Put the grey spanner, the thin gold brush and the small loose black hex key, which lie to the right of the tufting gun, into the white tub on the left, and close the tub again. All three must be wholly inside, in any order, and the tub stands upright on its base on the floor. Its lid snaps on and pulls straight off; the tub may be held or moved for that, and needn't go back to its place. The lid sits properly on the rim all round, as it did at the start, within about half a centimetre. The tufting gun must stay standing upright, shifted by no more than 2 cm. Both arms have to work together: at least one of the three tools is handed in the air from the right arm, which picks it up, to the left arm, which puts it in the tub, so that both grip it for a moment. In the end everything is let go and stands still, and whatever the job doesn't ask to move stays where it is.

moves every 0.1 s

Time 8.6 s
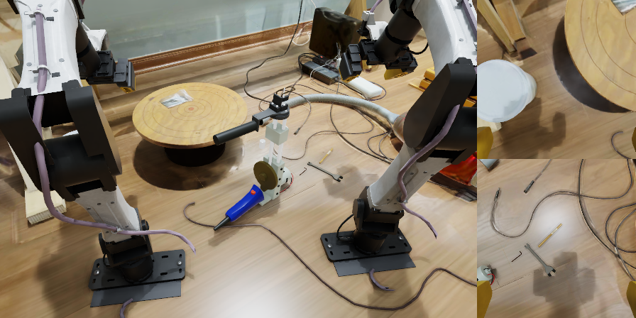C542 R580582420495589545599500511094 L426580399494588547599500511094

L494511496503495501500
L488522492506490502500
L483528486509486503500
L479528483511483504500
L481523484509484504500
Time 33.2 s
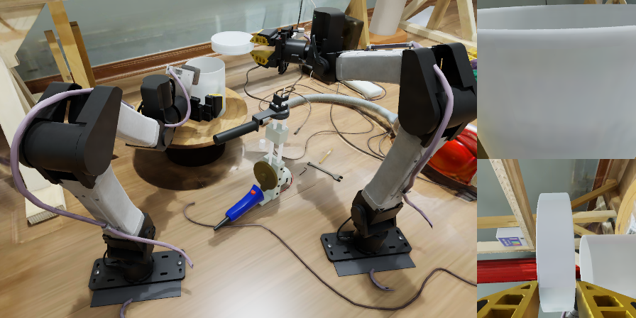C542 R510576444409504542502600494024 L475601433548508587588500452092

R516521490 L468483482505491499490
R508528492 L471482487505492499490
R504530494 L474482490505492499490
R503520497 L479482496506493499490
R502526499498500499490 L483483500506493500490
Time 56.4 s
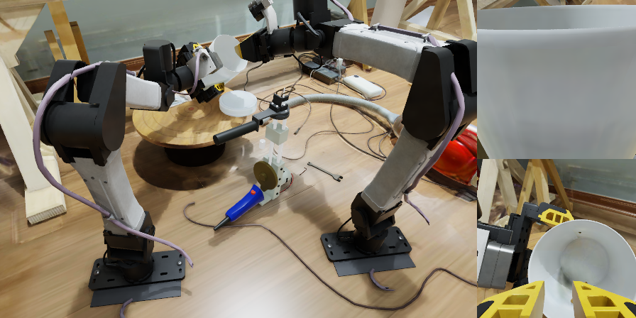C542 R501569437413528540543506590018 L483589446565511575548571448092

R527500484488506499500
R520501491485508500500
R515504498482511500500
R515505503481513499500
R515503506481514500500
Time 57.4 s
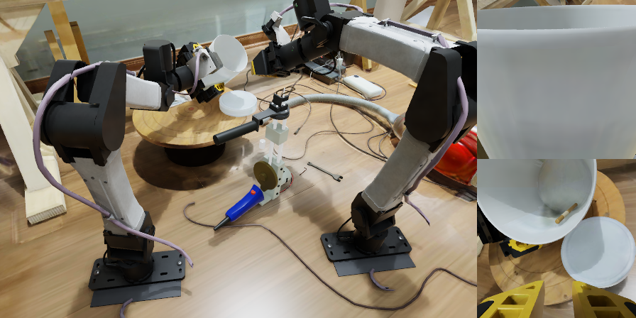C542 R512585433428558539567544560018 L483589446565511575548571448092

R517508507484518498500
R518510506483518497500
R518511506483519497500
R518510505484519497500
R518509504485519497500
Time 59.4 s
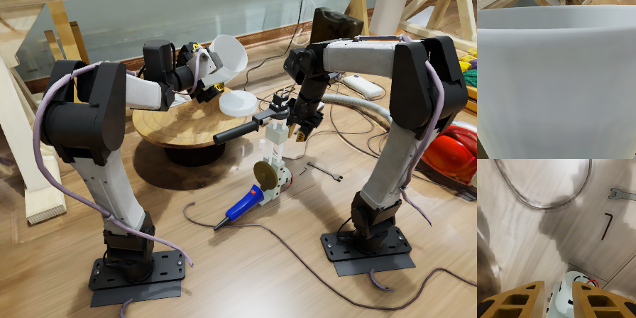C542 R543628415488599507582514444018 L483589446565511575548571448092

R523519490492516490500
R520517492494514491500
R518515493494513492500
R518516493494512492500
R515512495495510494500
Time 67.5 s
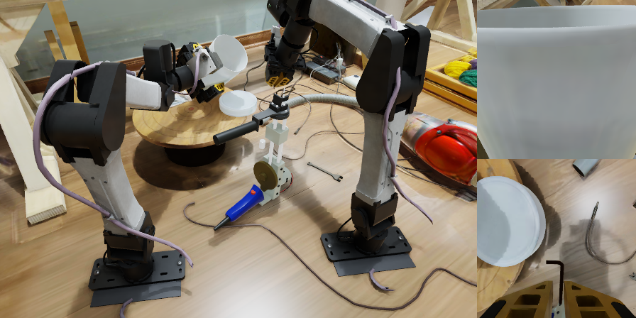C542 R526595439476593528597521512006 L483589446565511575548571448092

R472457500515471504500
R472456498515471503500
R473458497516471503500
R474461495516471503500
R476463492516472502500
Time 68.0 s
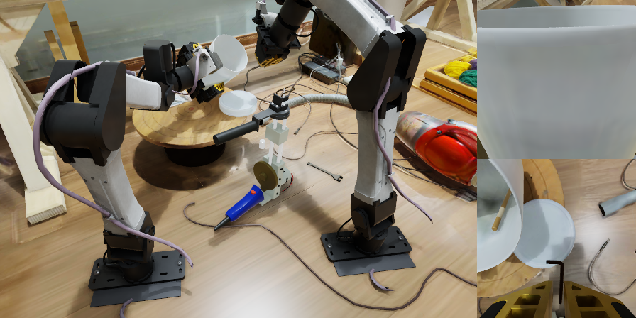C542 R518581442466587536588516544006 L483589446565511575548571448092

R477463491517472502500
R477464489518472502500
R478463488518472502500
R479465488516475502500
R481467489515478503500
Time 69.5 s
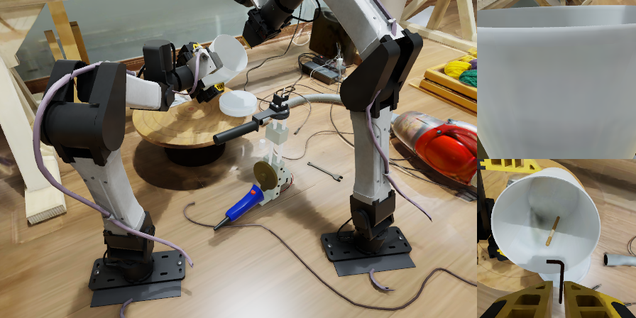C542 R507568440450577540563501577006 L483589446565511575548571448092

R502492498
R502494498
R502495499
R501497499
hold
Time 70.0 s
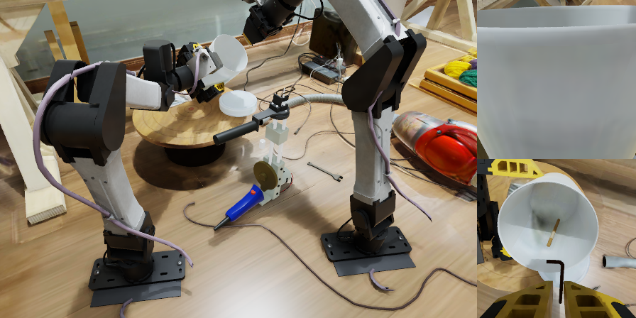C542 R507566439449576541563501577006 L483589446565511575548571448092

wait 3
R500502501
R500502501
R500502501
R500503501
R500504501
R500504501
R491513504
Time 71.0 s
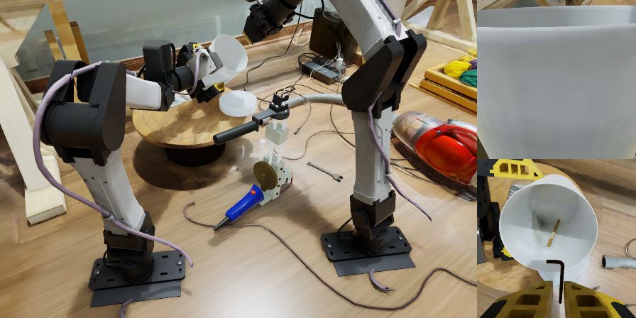C542 R507565440449575541563500578006 L483589446565511575548571448092

R483521506
R478528507
R481526506
R487519505498503500500
R491516506498504500500
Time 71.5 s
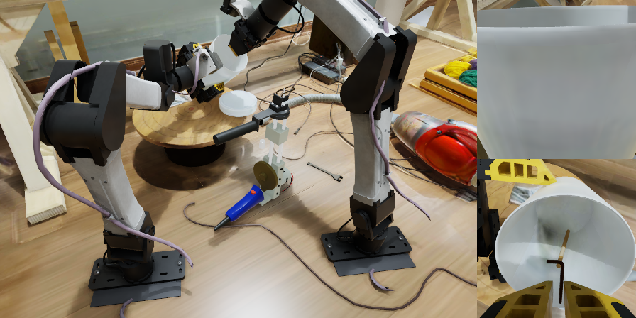C542 R499573442448576540561500579006 L483589446565511575548571448092

R492515508499504500500
R493516508499503499500
R495516507498503498500
R495515507498502498500
R494517508498502499500
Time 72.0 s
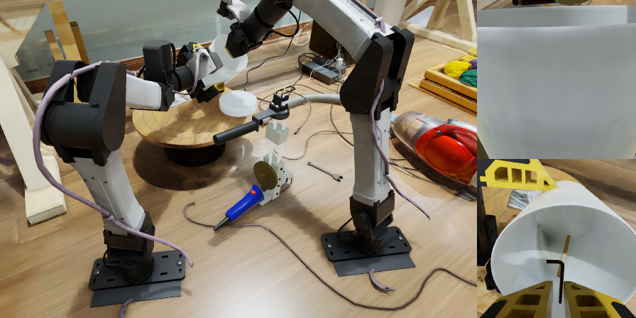C542 R496575443447574541562500579006 L483589446565511575548571448092

R493519509498502499500
R493521509497502498500
R493521508496502498500
R494520508497502498500
R495516507497503498500
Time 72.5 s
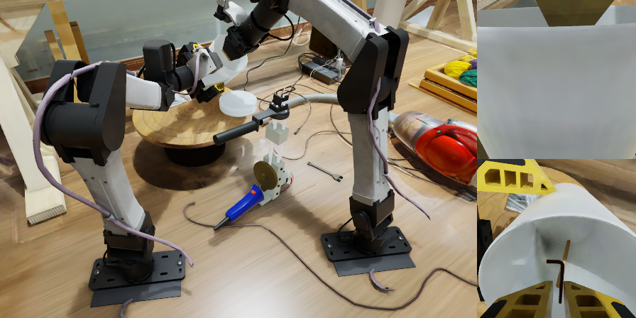C542 R494577445447574541561500579006 L483589446565511575548571448092

R497514505497503498500
R498514505497502498514
R499512505498502499512
R499511505498502499507
R499511505498502499500
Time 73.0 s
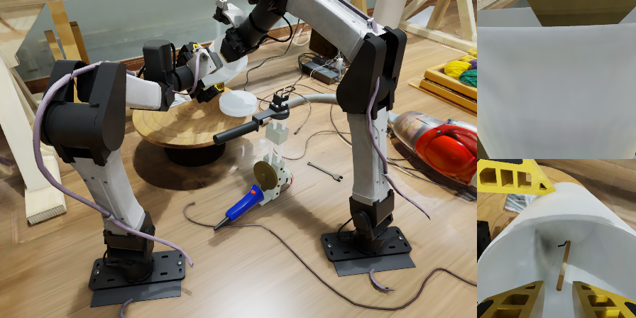C542 R494579445448575541562500578018 L483589446565511575548571448092

R500509503
R500507502
R500503501
hold
hold
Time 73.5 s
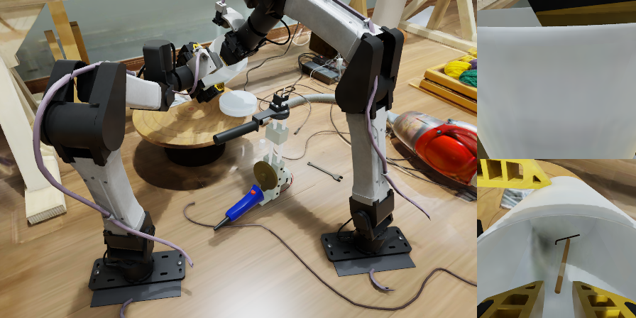C542 R494581446449576540563501578018 L483589446565511575548571448092

hold
R508490494
R516480488
R526473481500500499500
R532464476
R533458476504499502500
R534473481503499501508
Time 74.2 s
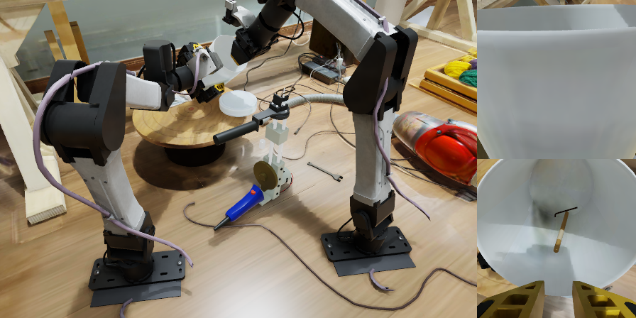C542 R503578440454580538565502576020 L483589446565511575547571448092

R533495484501498499508
R532515486498498496500
R522512490498497497500
R521511490499497497506
R523513489499497497506
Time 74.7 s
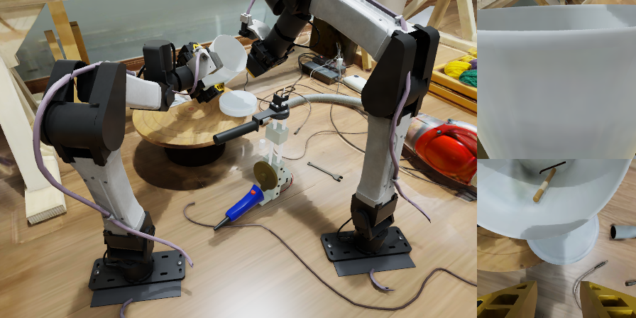C542 R513587436460586533566502575030 L483589446565511575548571448092

R528517488499497497500
R521508491500497498500
R521509490500496498507 L498498497499499498500
R523513489499496498507 L495497495498497495500
R528519489498497497500 L493495492496496493500
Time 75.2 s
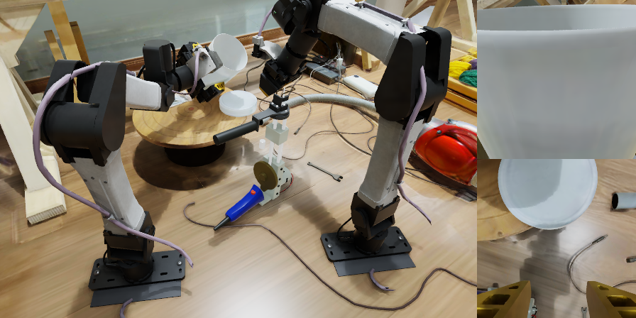C542 R522597433466590528566502575038 L483588446565510575549570448092

R520510492500497498500 L494497491496497494500
R518511491500496498505 L492496490495496492500
R521513491500496497505 L490498488494495489500
R527519490499497496500 L488498486493493487500
R520511494500497497500 L489497489494494490500
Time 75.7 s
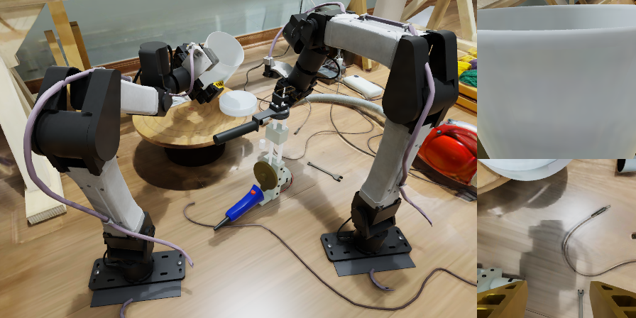C542 R532610430473594521567503575042 L481586442563507578559560447092

R520512494500497497505 L488498490494494490500
R523515494500497496505 L486500490493493489500
R528523492499498495500 L484502489492493487500
R521514494500498496500 L486500491494494490500
R521513494500497496500 L486502491494493489500
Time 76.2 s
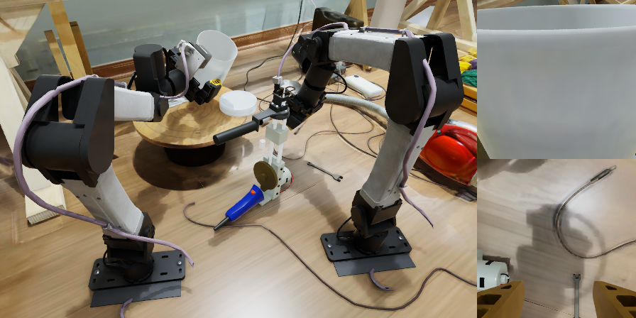C542 R541621427480597515567503574047 L478585439559505581570548446092

R523515495500497496500 L486504490493493488500
R529522493499498494500 L484506489492492487500
R522515495500497495500 L486505492494493490500
R521515495500497495500 L486506490494493489500
R521519497500497495500 L484509489493492487500
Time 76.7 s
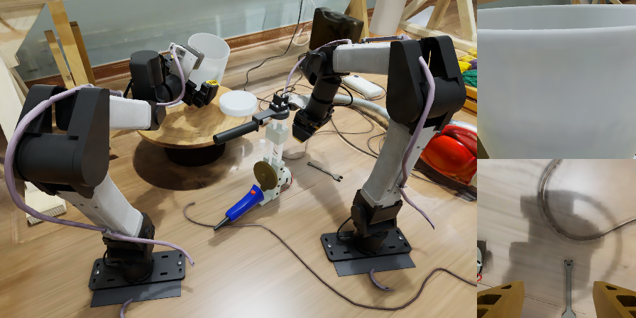C542 R550631425486599510567502574047 L475587435554504584579533448092

R524523495498498495500 L483511488492492487500
R517525496499497496500 L481515486491491484500
R510528498500497498500 L479519484490490482500
R505520497499497499500 L484516488492492486500
R504510496498498499500 L485516491492492486500
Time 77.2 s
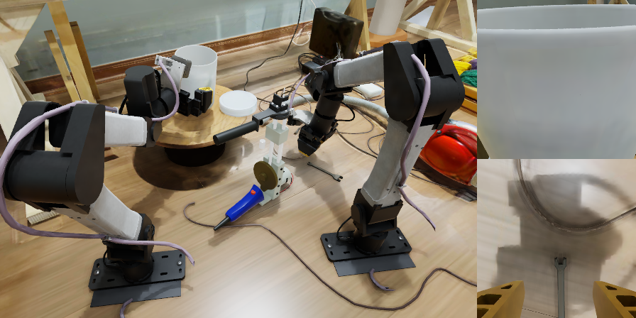C542 R555642423490599509567500574047 L470592430547504588588512453092

R502501500 L486516491493492487500
R502499501 L487516492494493490500
R502499501 L489516495496495494500
R502499501 L491515497498496497500
L493517498498497499500
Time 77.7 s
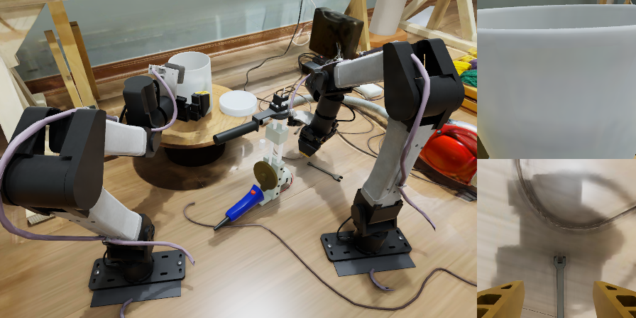C542 R555642423490599508566500575047 L468595427543502590590502457092

L494520499497498500500
L494521500496498500500
L494522500496498500500
L495521500497498500500
L495521500496498500500
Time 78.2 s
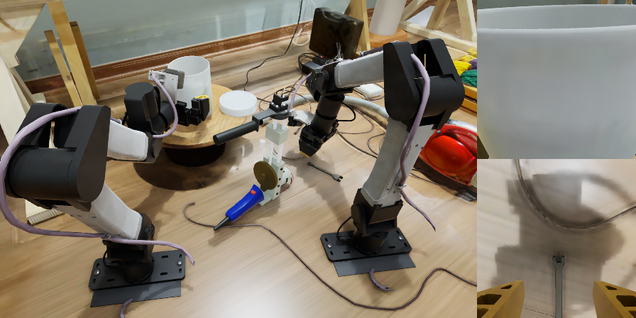C542 R555642423490599508566500575047 L468598427542501591591502458092

L495519500496498501500
L495516499496498501500
L495513499497498501500
L495512499497499501500
L496512500497499501500
L496512500497499501500
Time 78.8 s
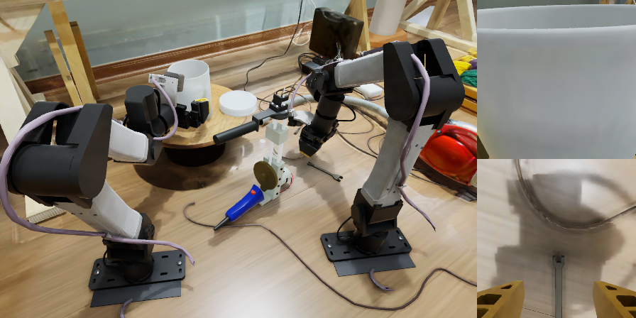C542 R555642423490599508566500575047 L467600427542502591591501458092

L497510499
L498509499
L498509499
L499509499
L499509499
L500508499
L500508499
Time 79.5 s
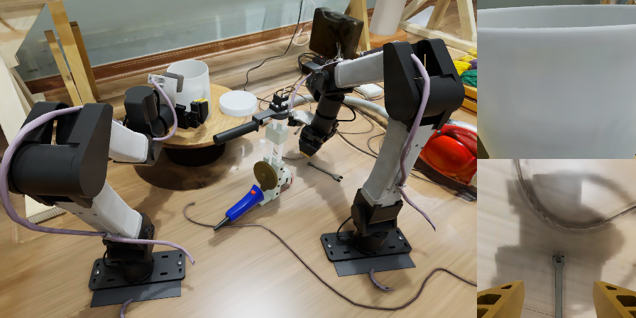C542 R555642423490599508566500575047 L466601427541502591591501459092

L499508500
L500507499
L500508499
L500507500
L500507500
L500507500
L500507500
L500507500
L500506500
L500506500
L500506500
L500506500
L500505500
L500506500
L500505500
L500505500
L500505500
L500505500
R502511498 L500505500499500500514
R504523496 L500505500
R504531494 L500505500
R505537487496500499500 L501477503507500499500
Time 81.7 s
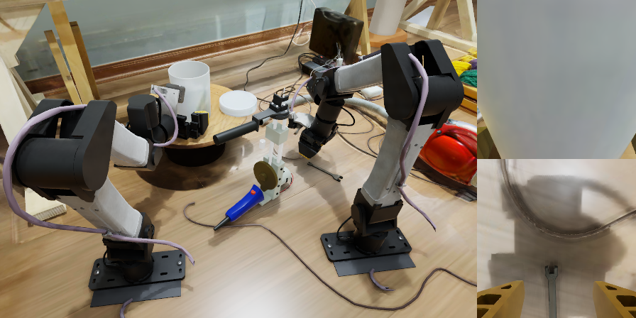C542 R556646425489599512567498575047 L466610426541512590591498459093

R503532489496500499500 L497469493509500499500
R503527490497500499500 L493468483509500499500
R503522491497499499500 L491465476503500501500
R503520490497499499500 L493470473494502503500
R502516490497499499500 L496457477493503505500
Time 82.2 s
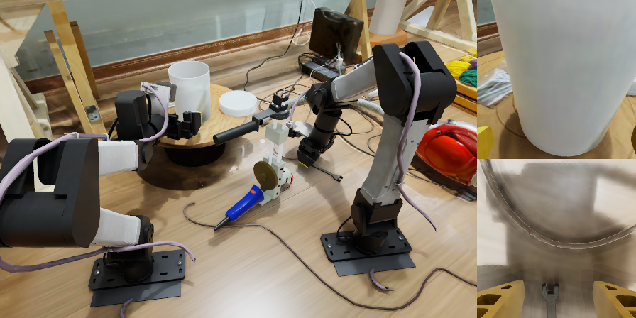C542 R556653424489599511567499574047 L461606418537521590593495463093

R502513490497499499500 L498435485498504506500
R502510491 L500431489501504506500
R502510491498499499495 L501435492502504506500
R502510491498499499495 L502442495501504505500
R502510491498499499492 L503446497502504505500
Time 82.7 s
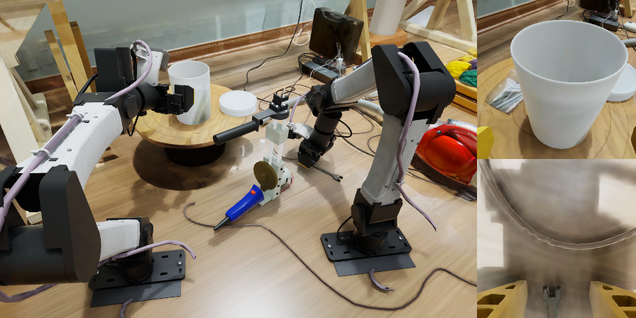C542 R556654424489599511567499574042 L460588414537533587592496462093

R502508492497499499492 L503455498502503504500
R502508493498499499492 L503466499502503503500
R503507493498499499492 L502470499502503502500
R503507492497500498492 L502473500502502502500
R503507492497500498492 L502474499502502502500
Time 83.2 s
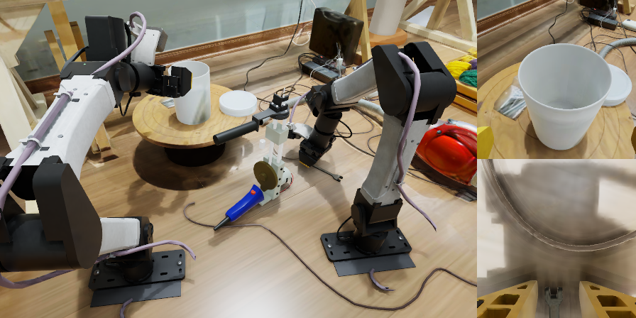C542 R556654424488599511567499575026 L459578414537538585592497461093

R503507493497500498492 L503475499503503502500
R503507493497500498492 L503477499503502502500
R503507493497500498492 L503478500503502502500
R503507493497500498492 L502478499502502501500
R503507493497500498493 L502480500502502501500
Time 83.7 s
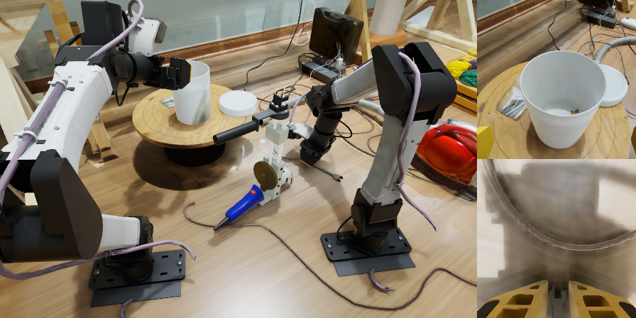C542 R556654424488599511567499575013 L459574413537540584592498461093

R503507494497500498495 L502482500503502501500
R503507494497500498495 L502485500504502501500
R503507494497500498495 L502487499504502501500
R503507493497500498495 L503487499504502501500
R503507494497500498506 L503487499504502500500
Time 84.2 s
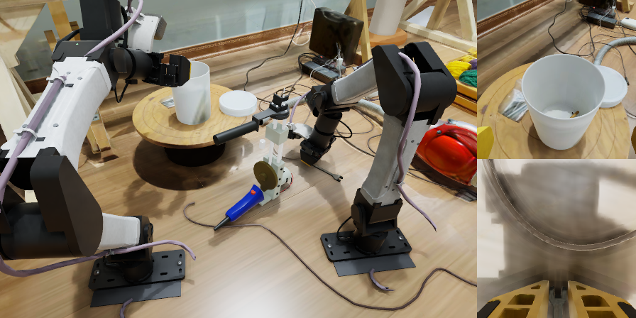C542 R556654424488599511567499575012 L459572413537540584592499460093

R503507494497500498500 L503489499503501500500
R503507494497500498500 L502492499
R503507494497500498500 L502495499
R503507494497500498500 L502498499
R503507494497500498500 L502499499
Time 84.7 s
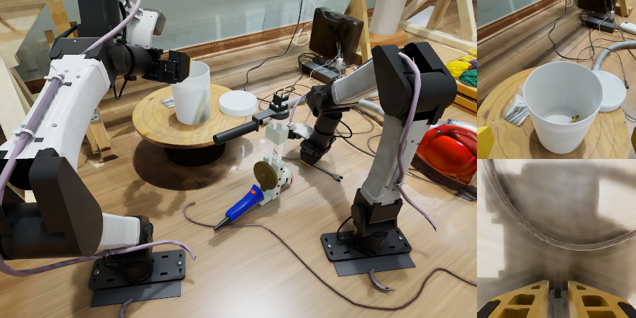C542 R556654424488599511567499575012 L459570413537538585592500460093

R503507494497500498500
R503507494497500498500
R503507493497500498500
R503497494497500498500 L496493513500497498495
R503487494497500498500 L492487526499494496495
R502484496 L491489527498493496492
R498465505 L501485535497488492492
R495447513505501501500 L512476543498483489492
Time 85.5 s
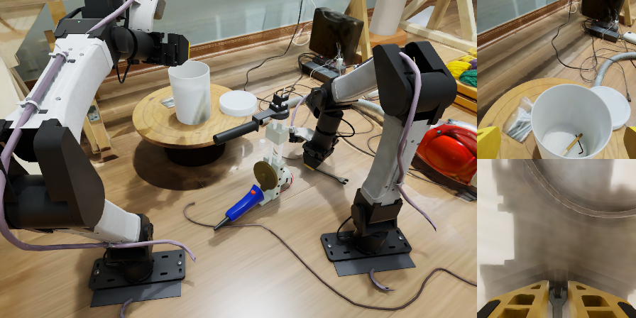C542 R557652417491600499567506574012 L461563423535537586593495464081

R489444524506505505500 L523477538499482488492
R484449529507509508500 L525486526499481488492
R482459525503512510500 L525490516499481489492
R484470517501510510500 L514491513500483492492
R482473517499511510500 L515493510500484492492
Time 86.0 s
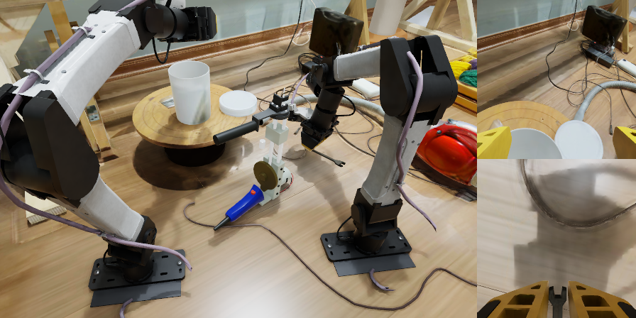C542 R554639423486599500572510568012 L476555430530532590595484474067

R481473517498512511500 L520495508500485493492
R479470520498513512500 L530493507500487492492
R482473518499511510500 L519495507500488494492
R479469519497514512500 L518496506501487494492
R475464521495517514500 L521496505501487494492
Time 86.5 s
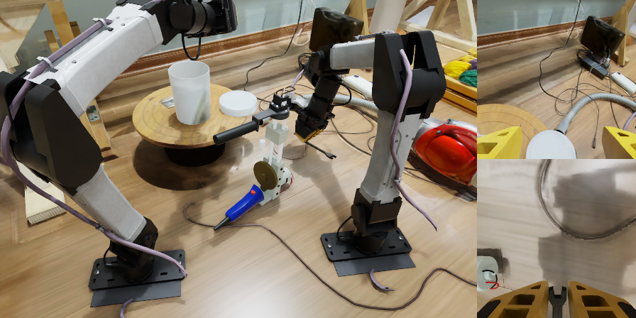C542 R549634426478597494578521558012 L488552430526530592595478480053

R471458525494520516500 L515497505501489496492
R469456525493522518500 L502501506500490497492
R469456525492523518500 L493502506500492499492
R468456523491523518500 L495502505500494499492
R468456523490523519500 L497502504500495500493
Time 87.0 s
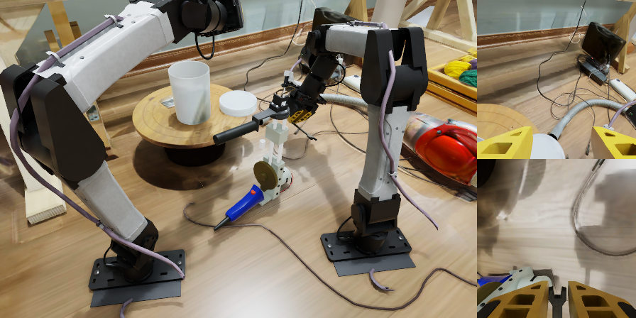C542 R539623434459590489585543531012 L492551430521528593596474486037

R468455522490522519500 L497503504500495500500
R468455521489522519500 L498503503500497500500
R469454521489522519500 L499502502
R469453520489522519500 L500503501
R469453519488522519500 L501503501
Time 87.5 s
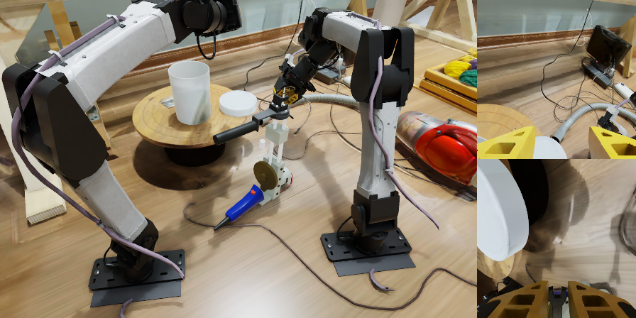C542 R530613441441580490580559504012 L492551431518528594596474489035

R469452517487522519500 L501503501
R469452516486522519500 L501503500
R469452516486521519500 L501502500
R468451516487521519500 L501502500
R467451514486520519500 L501502500
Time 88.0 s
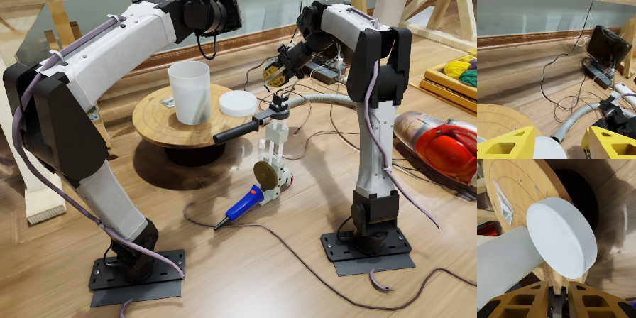C542 R520601449424565499562573470012 L492551431518528594596474489035

R468450512485520519500 L501502500
R469447510484519519500 L501502500
R471447507484518518500 L501502500
R479454500487513514500 L501502500
R483456497489511512500 L501502500
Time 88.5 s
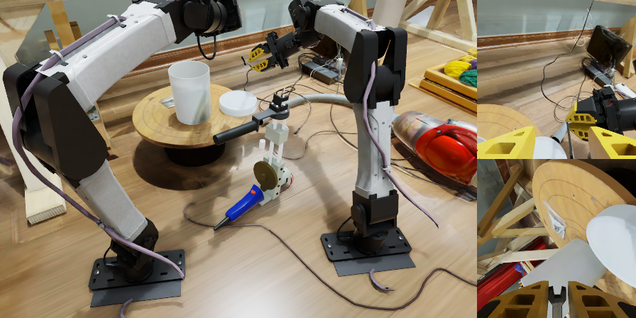C542 R510593456415552510539575446012 L492551431518528594596474489035

R485456496492510511500 L501502500
R486456496494509511500
R488458492495508510500 L501502500
R492462491497506508500
R493463490498505507500
